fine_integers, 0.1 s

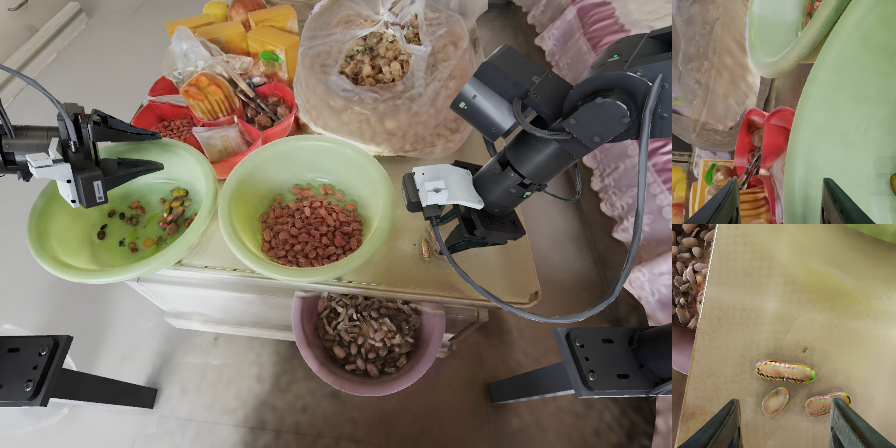R 156 -176 48, -5 35 -94, 99 10 -2, 43. L 259 224 106, 32 -88 -35, -45 19 -87, 40. Camera -68 -20 437, 53 -2 -85, -2 -100 1
15622,-17553,4770,-19077,-21102,-3301,4349,25887,22370,10606,8974,-24095,17843,4046

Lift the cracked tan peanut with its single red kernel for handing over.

15706,-17201,4126,-19100,-21061,-3307,4374,25880,22440,11034,8742,-24024,18146,4094
